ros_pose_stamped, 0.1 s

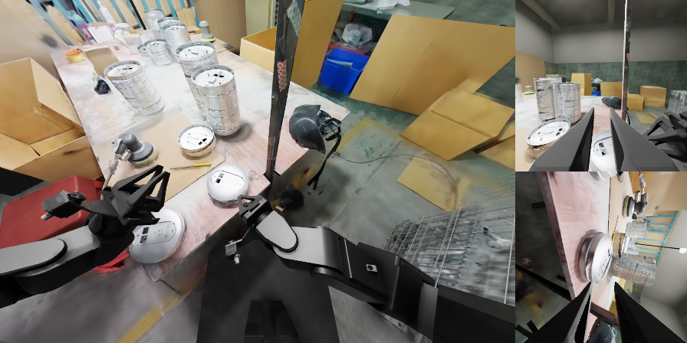R 347 70 74, 68 60 -42, 30 29 91, 32. L 367 231 205, 73 -62 29, -64 -77 0, 23. Base. Camera 215 27 461, 51 1 -86, -1 -100 -1
right_pose: {position: {x: 0.3475, y: 0.0703, z: 0.0737}, orientation: {x: 0.341, y: 0.771, z: 0.488, w: 0.227}}
right_gripper: {position: 0.0323}
left_pose: {position: {x: 0.3666, y: 0.2315, z: 0.2053}, orientation: {x: 0.559, y: -0.204, z: 0.755, w: 0.275}}
left_gripper: {position: 0.0227}
base: {forward: 0.0000, left: 0.0000, turn_left: 0.000}

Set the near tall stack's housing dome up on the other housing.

right_pose: {position: {x: 0.3468, y: 0.0699, z: 0.0747}, orientation: {x: 0.343, y: 0.770, z: 0.489, w: 0.225}}
right_gripper: {position: 0.0340}
left_pose: {position: {x: 0.3668, y: 0.2316, z: 0.2052}, orientation: {x: 0.559, y: -0.205, z: 0.756, w: 0.274}}
left_gripper: {position: 0.0238}
